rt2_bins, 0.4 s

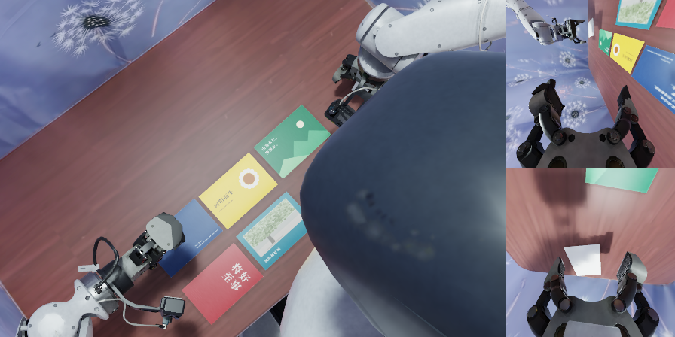R 282 -300 58, -1 0 -100, 99 15 0, 102. L 303 164 154, 0 -96 -26, -1 26 -96, 102. Camera 171 98 1064, 13 -12 -98, -67 -74 0

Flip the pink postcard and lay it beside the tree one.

0 126 98 126 129 128 135 39 128 128 128 128 128 128 38
